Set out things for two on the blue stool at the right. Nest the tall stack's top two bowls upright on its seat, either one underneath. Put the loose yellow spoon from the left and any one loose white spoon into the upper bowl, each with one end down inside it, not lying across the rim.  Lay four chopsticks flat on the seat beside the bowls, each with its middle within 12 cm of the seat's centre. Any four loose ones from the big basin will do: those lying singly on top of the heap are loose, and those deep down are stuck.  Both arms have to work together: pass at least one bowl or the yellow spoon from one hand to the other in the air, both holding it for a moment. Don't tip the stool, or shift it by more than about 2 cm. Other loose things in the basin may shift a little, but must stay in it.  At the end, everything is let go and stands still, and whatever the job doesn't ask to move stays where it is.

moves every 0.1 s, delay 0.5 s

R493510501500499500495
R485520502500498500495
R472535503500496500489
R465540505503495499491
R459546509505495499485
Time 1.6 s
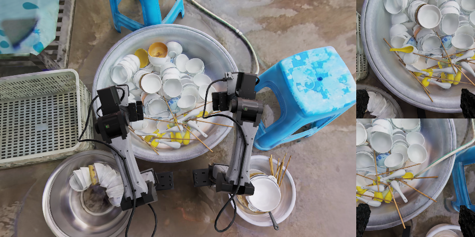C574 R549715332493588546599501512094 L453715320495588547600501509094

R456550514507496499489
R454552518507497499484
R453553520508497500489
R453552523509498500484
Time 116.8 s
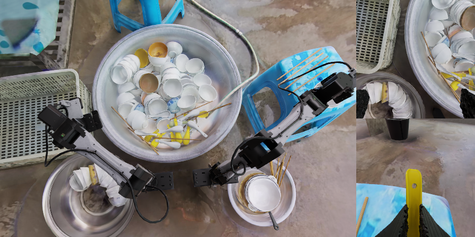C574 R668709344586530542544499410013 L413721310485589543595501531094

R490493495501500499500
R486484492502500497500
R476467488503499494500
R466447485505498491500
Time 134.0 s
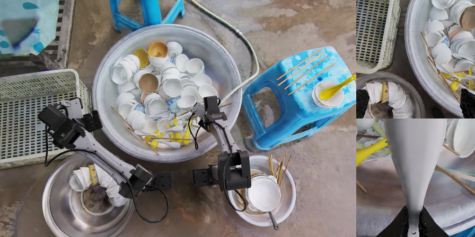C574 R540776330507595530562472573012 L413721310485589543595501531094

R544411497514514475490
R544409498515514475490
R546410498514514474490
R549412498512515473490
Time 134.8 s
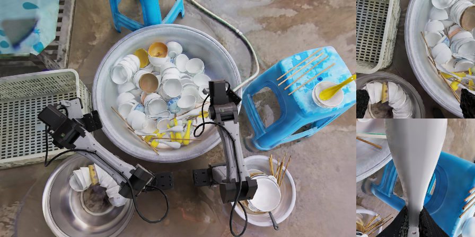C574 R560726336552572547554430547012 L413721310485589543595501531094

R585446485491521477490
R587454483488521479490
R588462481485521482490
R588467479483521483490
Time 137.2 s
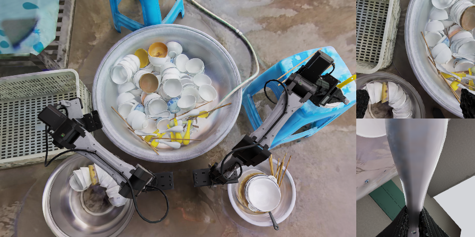C574 R646694321591532474542433561012 L413721310485589543595501531094

R503499489500504499490
R504506489500504499490
R503514489500503499490
R502522491
R500519491503501497490
R499503491506501494490
R498491490509501492490
R499487492507501493490
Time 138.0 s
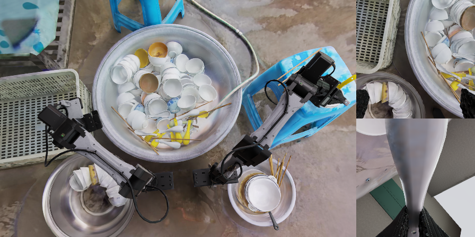C574 R646696319590533472543435562012 L413721310485589543595501531094

R499487493506500495490
R499486494505500495490
R498486493505500496490
R498486493504500496490
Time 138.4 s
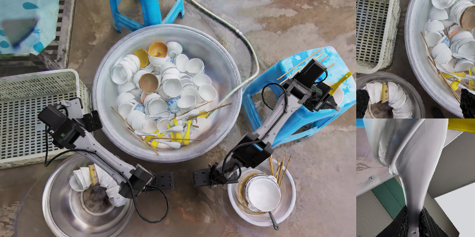C574 R647708318589534469546439564012 L413721310485589543595501531094

R497486493504500497490
R497486493504500496490
R497486493504500497490
R497486493504500497490
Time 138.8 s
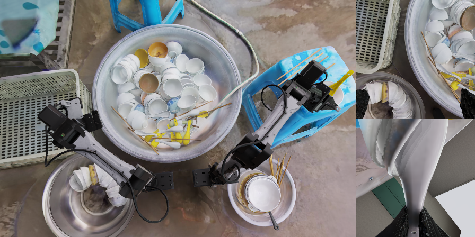C574 R647708318589533469545437563012 L413721310485589543595501531094

R497486493504500497490
R497486493504500497490
R497486493504500497490
R497487494504500497490
R498490496503500497490
R499496499
R501502501
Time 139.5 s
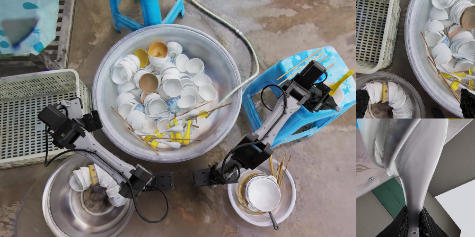C574 R647708318589533469545437563012 L413721310485589543595501531094

R501503501
R501501501
hold
hold
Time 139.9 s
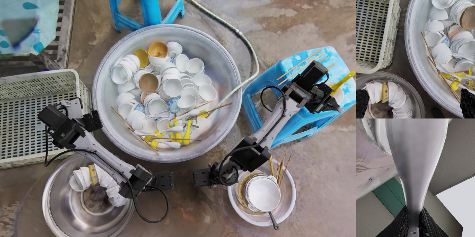C574 R646704316590532470543433561012 L413721310485589543595501531094

R502501506
R503501510
R503501514
R504501517
R504503516
R503507513
R501509511
R501508510
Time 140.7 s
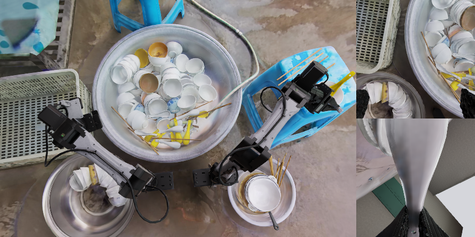C574 R647704316590531470543433561012 L413721310485589543595501531094

R501508510
R501507510
R501507510
R501508510
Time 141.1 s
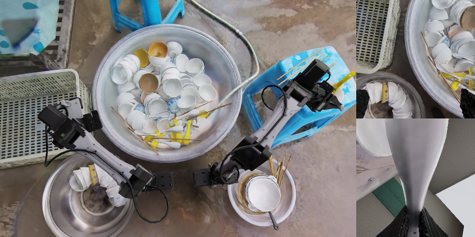C574 R648703318590531470543432559012 L413721310485589543595501531094

R501507510
R501507510
R501507510
R501507510
R501507510
R500507509
R499506506
R499502502
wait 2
R500498500500500500523
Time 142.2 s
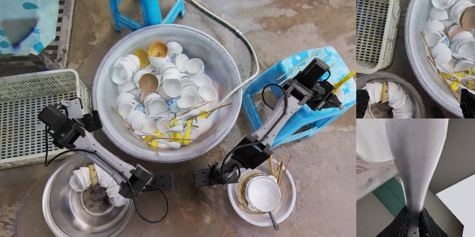C574 R648704320590531470543433560012 L413721310485589543595501531094

R500498500500500500523
R500498500500500500518
hold
hold
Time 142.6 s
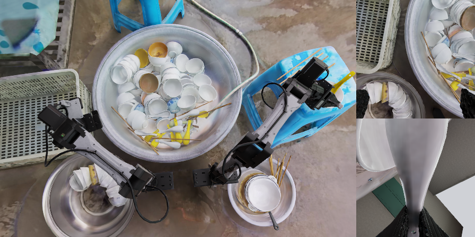C574 R648705320590531470543433560012 L413721310485589543595501531094

hold
R493495503499500499500
R486488505499500498500
R474477509499500495500
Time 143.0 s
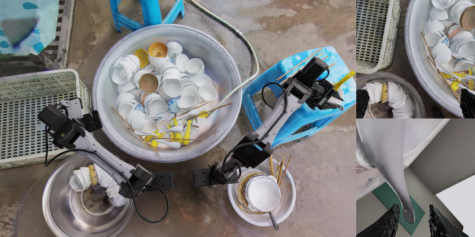C574 R648704320590531470543433560034 L413721310485589543595501531094

R466469509500500494500
R460470505509502495505
R458473498518505497505
R462485491526507500509
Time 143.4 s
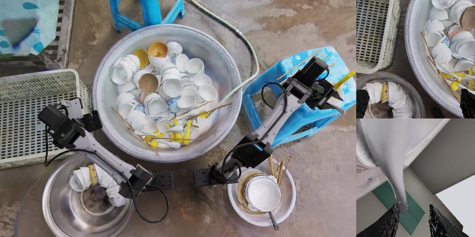C574 R647703320590530470543433560034 L413721310485589543595501531094

R467501489530507504506
R472515489531506508509
R474519491535505509506
R473516493539503510509
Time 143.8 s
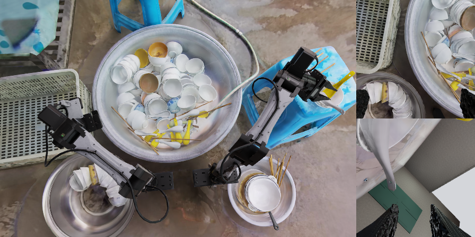C574 R637694326593527474537427557037 L413721310485589543595501531094

R470510492542503509506
R467506490544502508509
R467505491544502508506
R469507494544502509509
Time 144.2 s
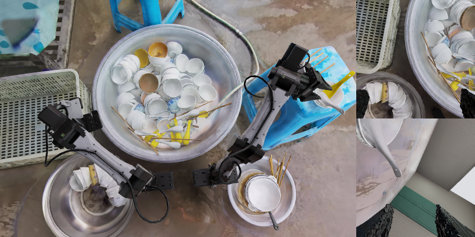C574 R627691325591535477540413527049 L413721310485589543595501531094

R472507499545502508507
R473507502546502508509
R472506504547501508506
R473502505548501507509
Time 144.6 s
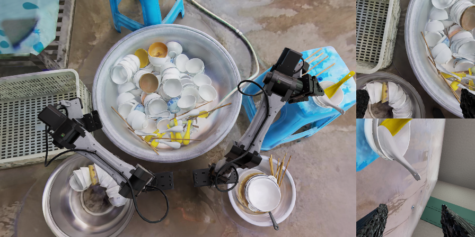C574 R620692323589545487544411495059 L413721310485589543595501531094

R473501505549502507507
R474499506549502506509
R474499507548501506506
R476498508545501506508
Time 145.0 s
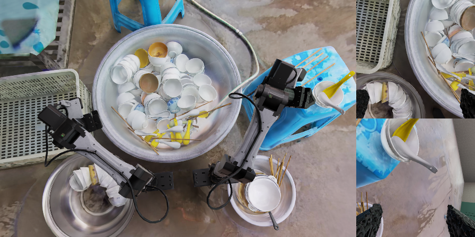C574 R611694320586552502548421461071 L413721310485589543595501531094

R478497508543501506505
R482496508538500505505
R484497507534500505500
R486496506530499504500
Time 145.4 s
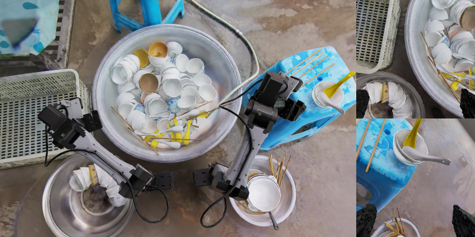C574 R602696318584550521548449429083 L413721310485589543595501531094

R487496506527499503500
R491496505520499502500
R494495505514499501500
R498495503510499501500
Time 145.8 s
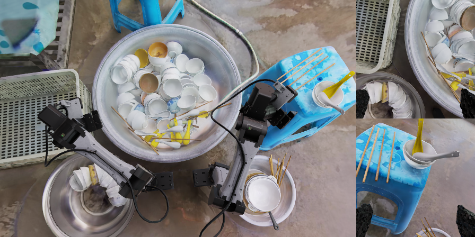C574 R597696318583543534547477415090 L413721310485589543595501531094

R498497502507499500500
R499498501506498500500
R499498501505498500500
R498498501505498500500
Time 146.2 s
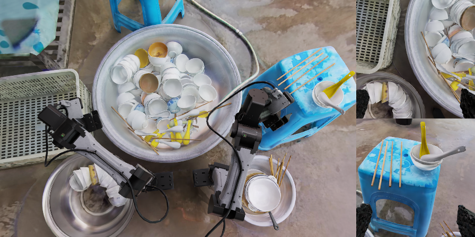C574 R594696318583539541547492412090 L413721310485589543595501531094

R498499501504498500500
R498499501504498500500
R498499501504498499500
R499499501504498499500
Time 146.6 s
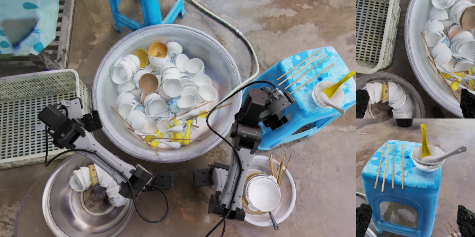C574 R594695319583538541547495412090 L413721310485589543595501531094

R498499501504498499500
R498499501504498499500
R498499500504498500500
R498499500504498500500
R498499500504498499500
R498499500504498499500
R498499500504498499500
R498499500504498499500
R498499500504498499500
R498498501503498500500
R499498502
R499500503
R499500503
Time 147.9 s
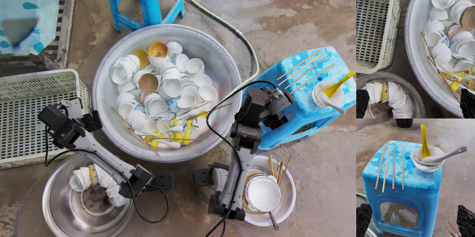C574 R594695319583538542546496411090 L413721310485589543595501531094

R499501503
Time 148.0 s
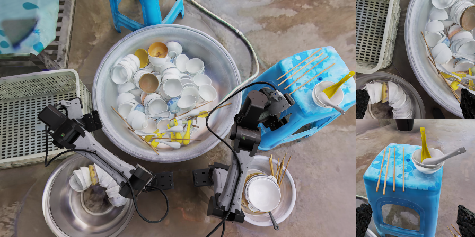C574 R593695318583536543546499411090 L413721310485589543595501531094

done
